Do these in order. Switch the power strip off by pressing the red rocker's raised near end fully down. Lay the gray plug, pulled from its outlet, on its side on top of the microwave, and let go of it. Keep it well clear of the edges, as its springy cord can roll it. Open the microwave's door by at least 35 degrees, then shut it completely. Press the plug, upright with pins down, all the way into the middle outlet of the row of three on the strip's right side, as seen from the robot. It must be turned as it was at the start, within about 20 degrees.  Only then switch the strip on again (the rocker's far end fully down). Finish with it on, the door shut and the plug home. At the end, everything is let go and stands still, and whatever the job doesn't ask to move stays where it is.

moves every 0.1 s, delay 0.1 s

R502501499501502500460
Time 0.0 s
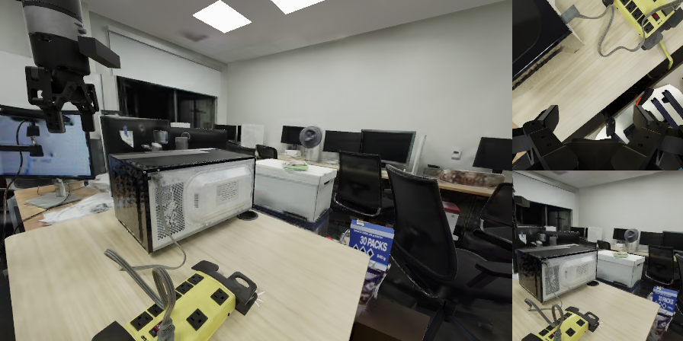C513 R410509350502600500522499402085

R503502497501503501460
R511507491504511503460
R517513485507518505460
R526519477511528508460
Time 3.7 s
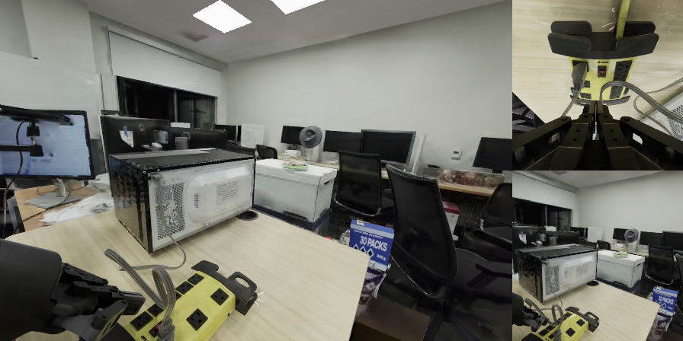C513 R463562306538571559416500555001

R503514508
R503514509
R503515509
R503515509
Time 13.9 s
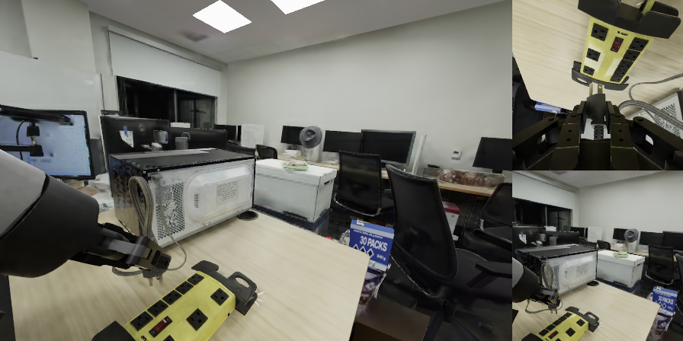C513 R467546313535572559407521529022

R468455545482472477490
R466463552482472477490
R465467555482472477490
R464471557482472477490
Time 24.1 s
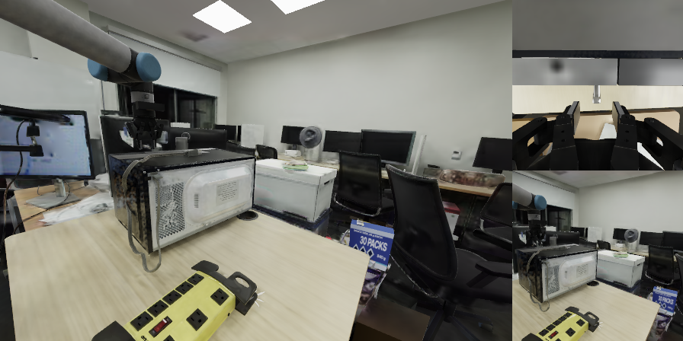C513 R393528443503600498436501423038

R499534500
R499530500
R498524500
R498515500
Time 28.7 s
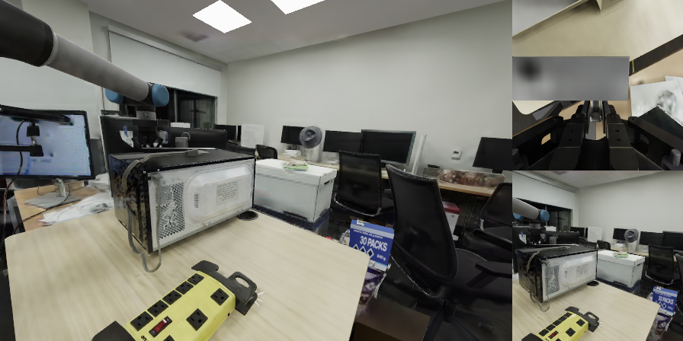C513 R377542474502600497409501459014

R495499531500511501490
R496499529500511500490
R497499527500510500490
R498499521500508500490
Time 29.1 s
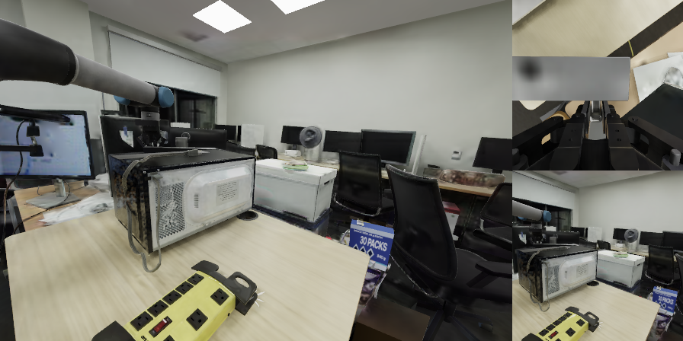C513 R376542485501600497404500472014

R499499516500506500490
R499500509500503500490
R499500505
hold
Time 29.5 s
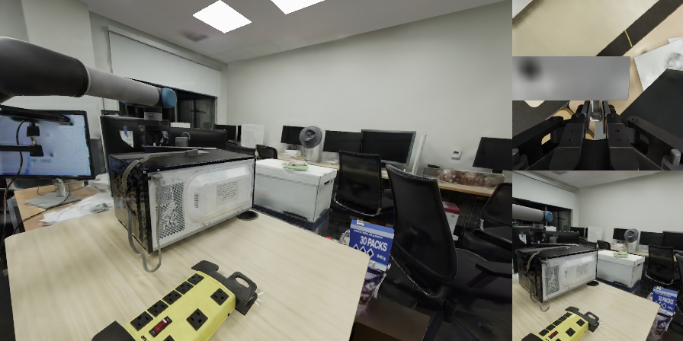C513 R375542490501600496402500478014

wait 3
R500500499
R500500498
R500500493500498500490
R500500487500495500490
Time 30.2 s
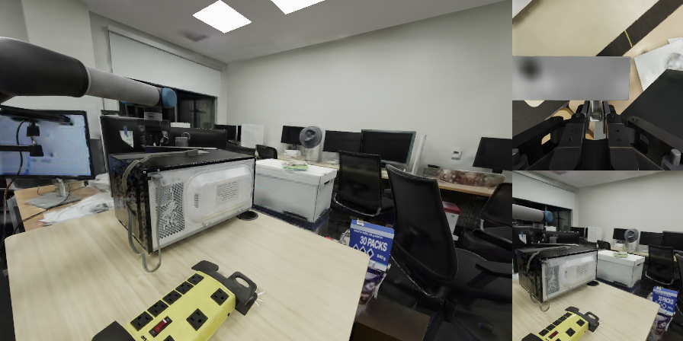C513 R375542490501600496402500478014

R501500478500492500490
R502500473500490500490
R503500469500489500490
R504500468500489500490
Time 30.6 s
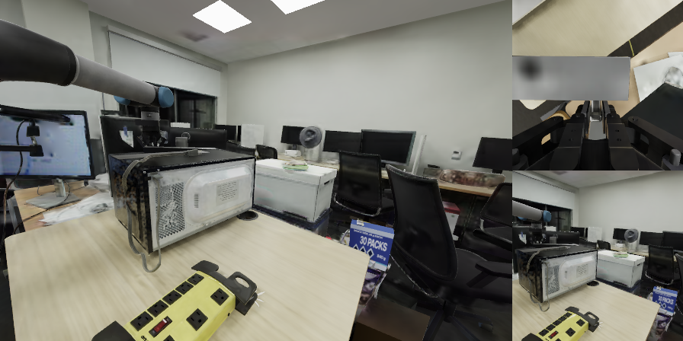C513 R376542483502600497405501469014

R506500467500488500490
R507500467499488500490
R508500468499488500490
R509500468499489500490
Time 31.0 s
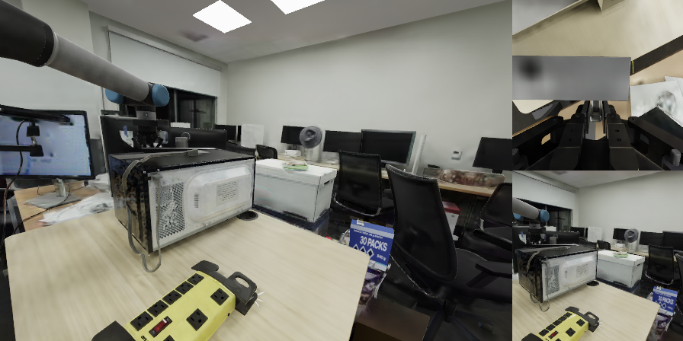C513 R378542472502600497411501455014

R511500468500488501490
R512500468500488501490
R513500469500488500490
R514500469500489500490
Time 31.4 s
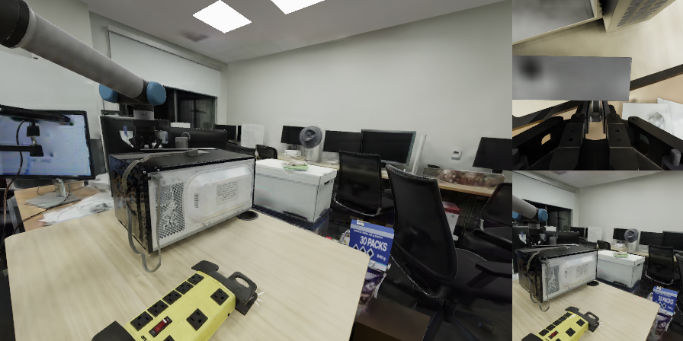C513 R382542461502600497419500442014

R515500470500489500490
R515500472499489500490
R515500475499490500490
R515500477499491500490
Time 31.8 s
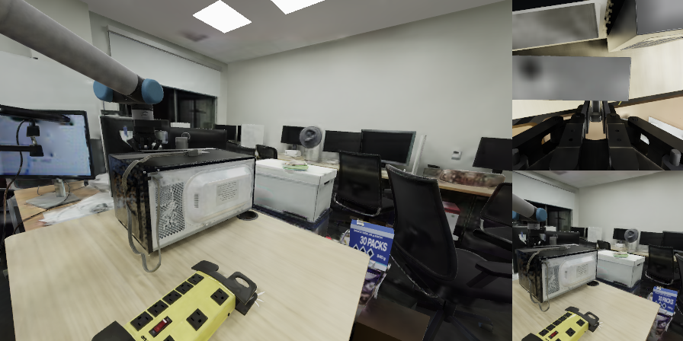C513 R387542452503600498428501431014

R513500479500493500490
R512500482500494500490
R510500486500495500490
R508500489499496500490
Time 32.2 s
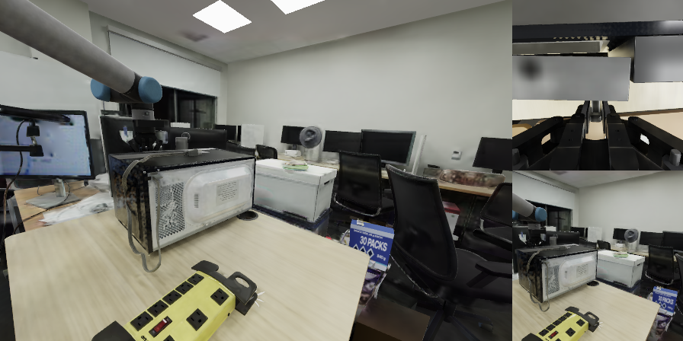C513 R391542445503600498434501425014

R505500493
R503500495
R502500496
R502500497
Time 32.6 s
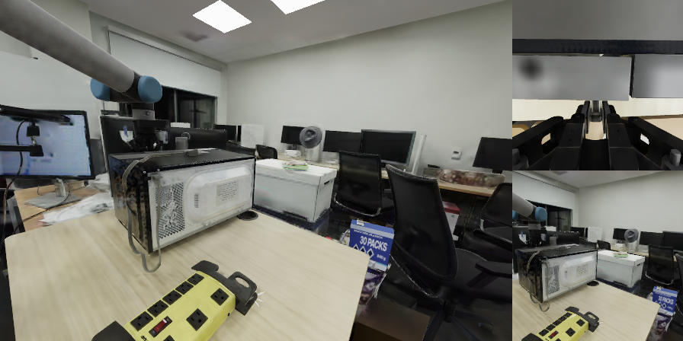C513 R392542444503600498436500423014

R502500497
R501500498
R501500498
R501500498
R501500498
R501500498
R501500498
R501500498
R501500498
R501500498
R501500498
R501500498500500500517
R501500498500500500517
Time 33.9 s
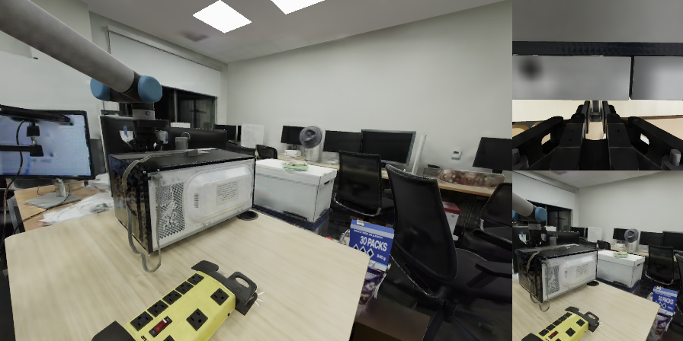C513 R392542443503600498436500423014

R501500498500500500517
R501499498500500500509
R501499499
R501498499
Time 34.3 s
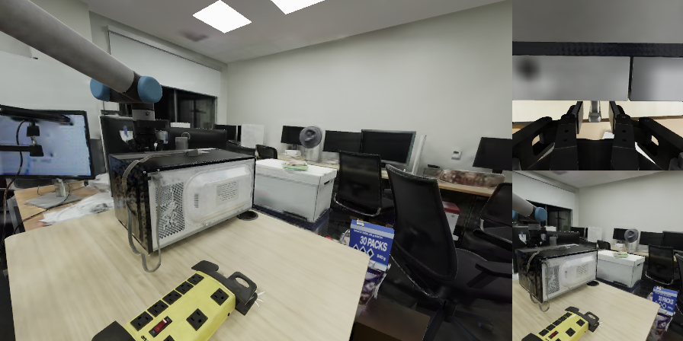C513 R392542443503600498437500423031

hold
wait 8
R500498500500500500516
R500496500500500500516
R500487500500500500515
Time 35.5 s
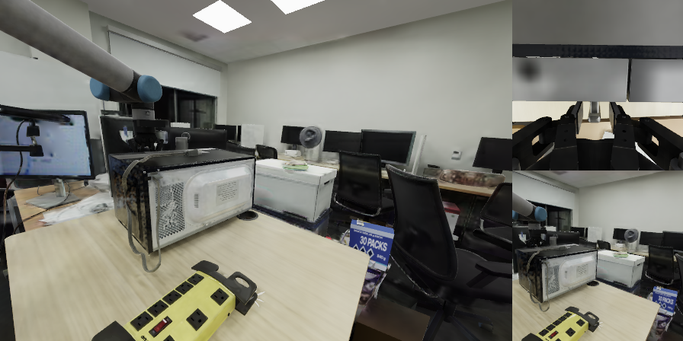C513 R392542443503600498437500423038

R501479501
R501467501
R501462502
R501458501501499499500
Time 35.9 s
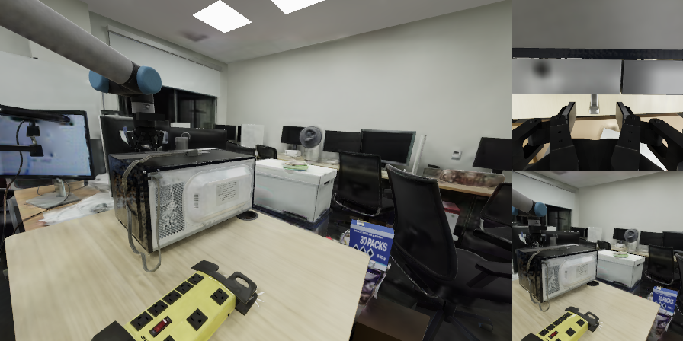C513 R392534443503600497437500423047

R502458501501497498500
R511461496501490494500
R519465493501484490500
R529477488501476484500
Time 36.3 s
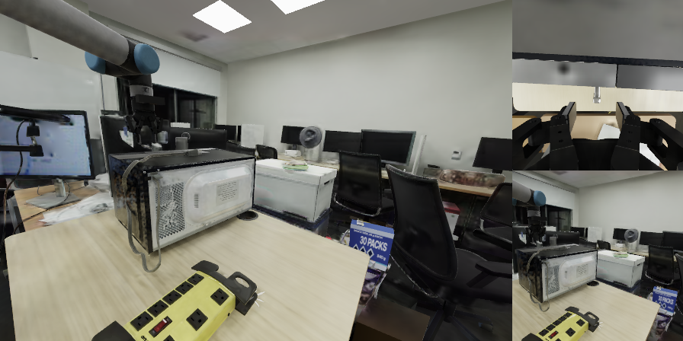C513 R395520442507600498442503418047

R533485487501472481500
R537493485501469480500
R538495485501470480500
R539497484501470480500
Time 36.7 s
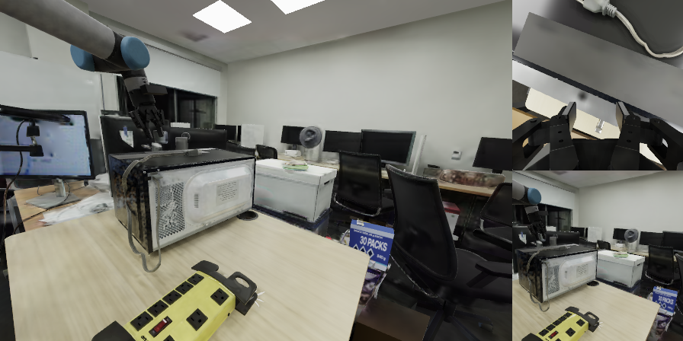C513 R407515437529595506476514404047

R538497484501470480500
R538497484501469480500
R537498484501469480500
R536500483501470480500
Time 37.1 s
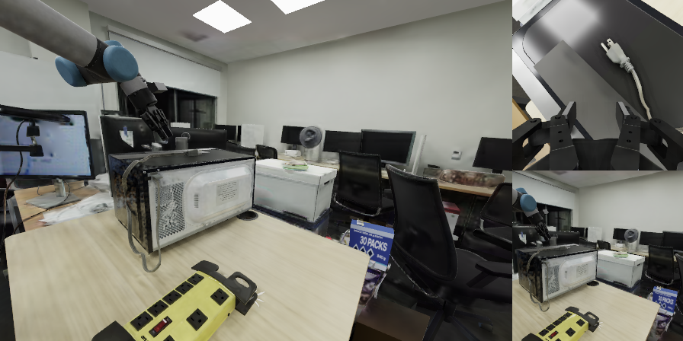C513 R421514431547585523518516403047

R535501483501470480500
R530503484501474483500
R526505486501477485500
R517505489501484489500
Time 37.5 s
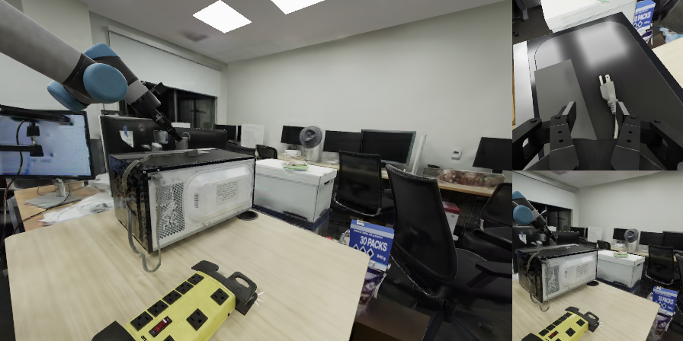C513 R433514425554573542554509416047

R513504492500487492500
R506502496500493496500
R504502498500496498500
hold
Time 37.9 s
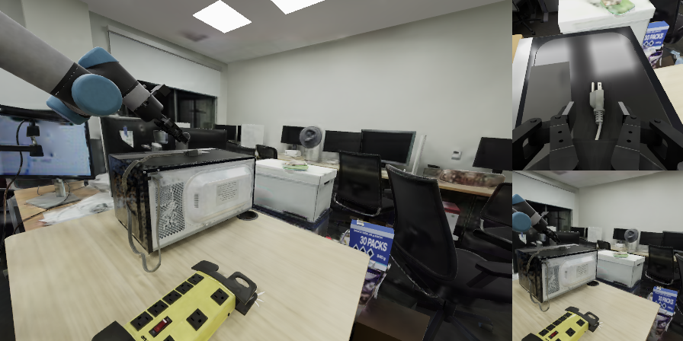C513 R437516422554568550566504425047

hold
hold
hold
R502505503
R504509504
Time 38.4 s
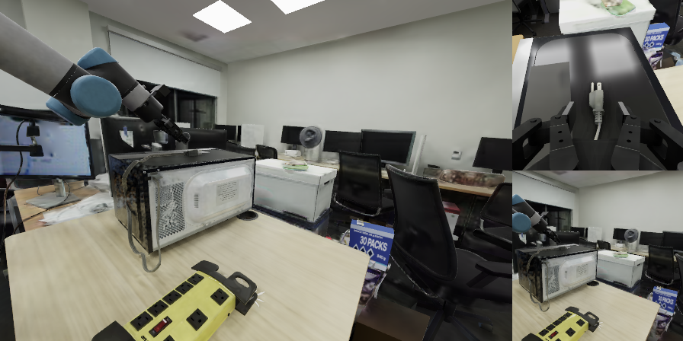C513 R437516422554567551566503425047

R505511505
R505509505
R505508505500500499500
R505507505
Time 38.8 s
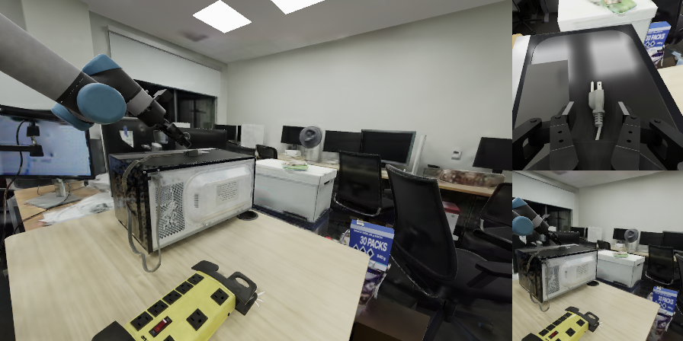C513 R439519424554567551566503425047

R505507504
R504507504
R503505504
R503504504
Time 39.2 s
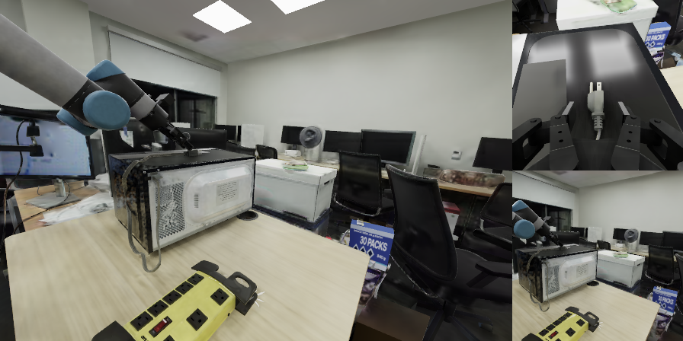C513 R440522425554567551566503425047

R503503504
R504503504
R504503504
R503503504
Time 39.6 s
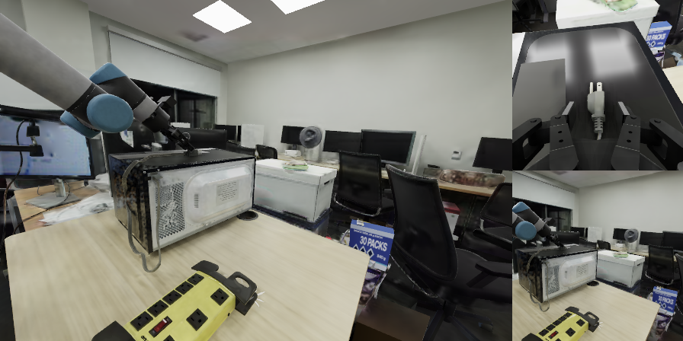C513 R441523426554567551566503425047

R503503504
R502502503
R502501503
R502501503
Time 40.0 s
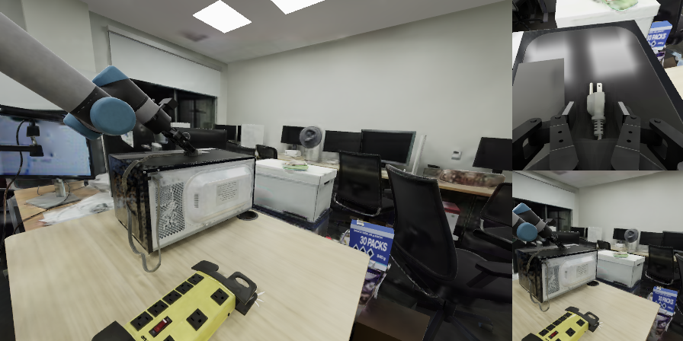C513 R442524426554567551566503425047

R503501503
R502502503
R502501502
R502502503
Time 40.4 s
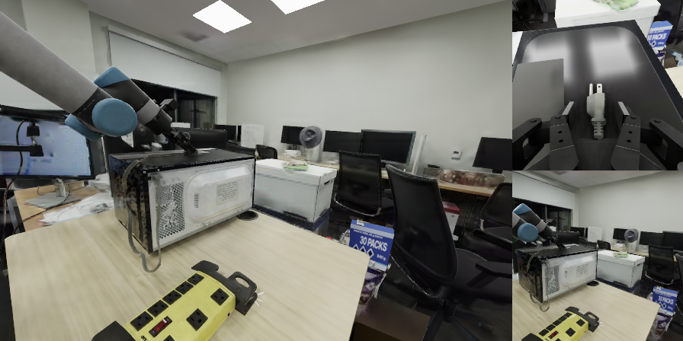C513 R442525427554567551566503425047

R502501503
R502502503
R502501503
R502502503
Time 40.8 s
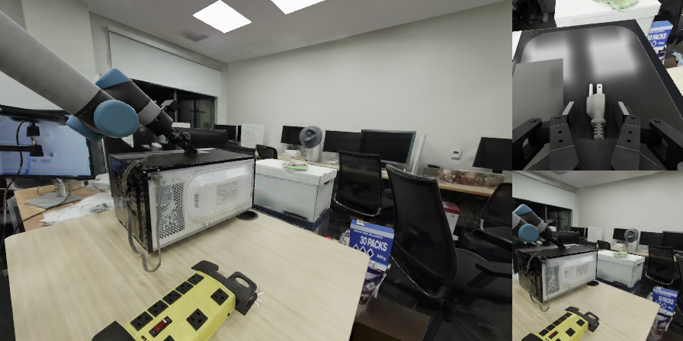C513 R443526427554567551566503425047

R502502503
R502501502
R502500502500499500460
R501499501500499500460
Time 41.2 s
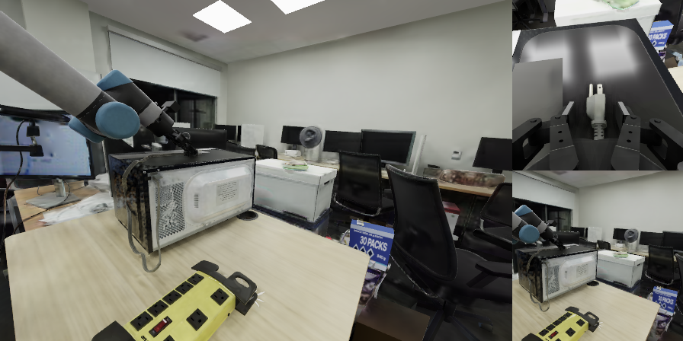C513 R443526428554567551566503425046

R501500501500500500460
R501499501500500500470
R500500501500500500479
R499500501500499500479
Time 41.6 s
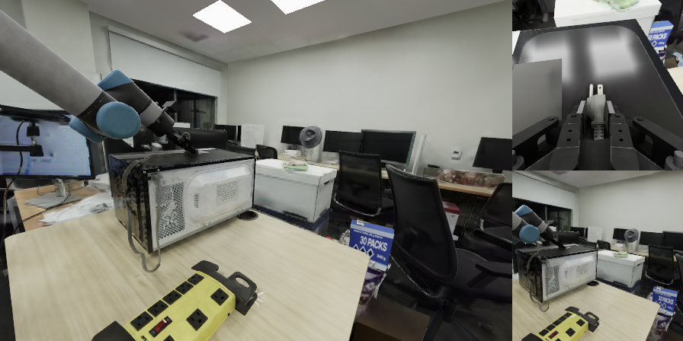C513 R443526428554567551566503425021

R500500500500500499479
hold
hold
hold
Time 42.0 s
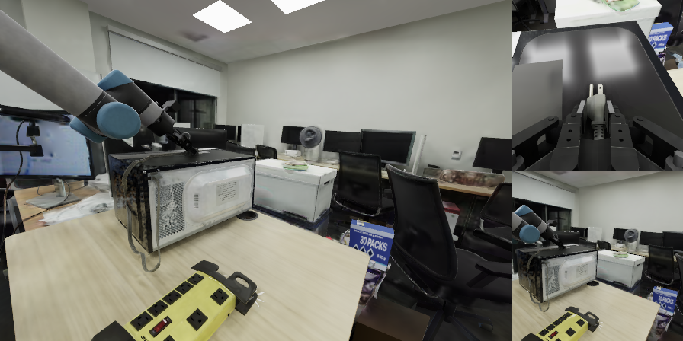C513 R444526428555566551567502425021

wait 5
R500498500
R499497500
R499488497501501501490
R499479496
R502465487504505505490
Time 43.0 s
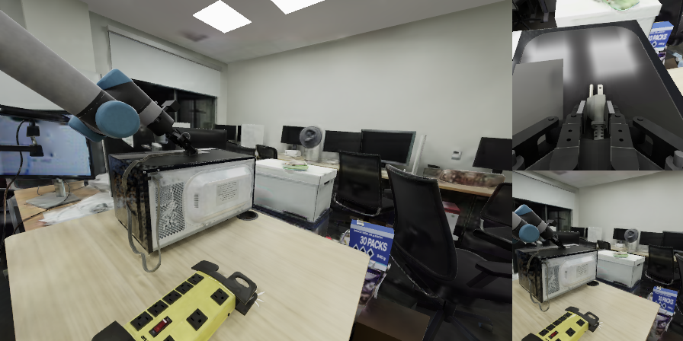C513 R443525427554567551566503425021

R505457479506509507490
R514460462511516513490
R521470452514520515490
R528486444517524520490
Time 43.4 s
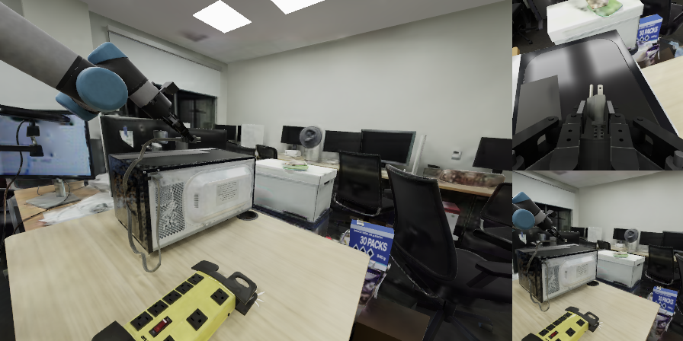C513 R445512418553569550555516418021

R530495443518526522490
R531501441519528523490
R531501441519528523490
R529504441519528523490
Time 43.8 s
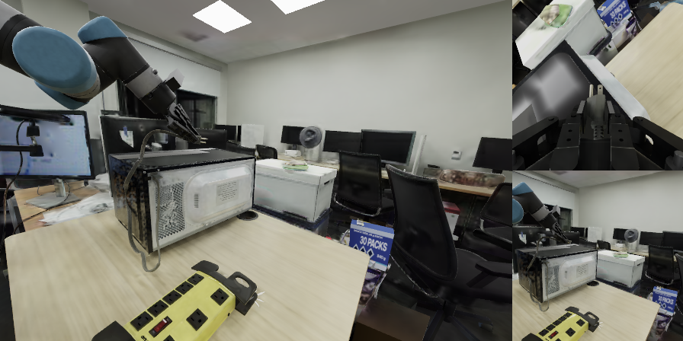C513 R456511398550572549518546413021

R528507441519527523490
R524514440518528523490
R521518440518528523490
R516524442518528523490
